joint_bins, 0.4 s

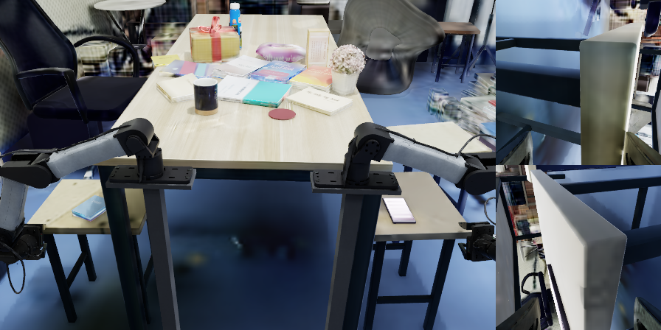R joints -91 198 140 -65 -65 -34, 140 -628 -260, 91 21 -36, -36 -5 -93, 62. L joints 91 201 134 -21 66 -2, 149 676 -321, 92 3 -40, 40 0 92, 60. Camera -930 -32 580, 87 4 -50, 5 -100 0

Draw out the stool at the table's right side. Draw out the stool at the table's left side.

138 74 50 167 163 107 202 124 89 38 209 104 150 188
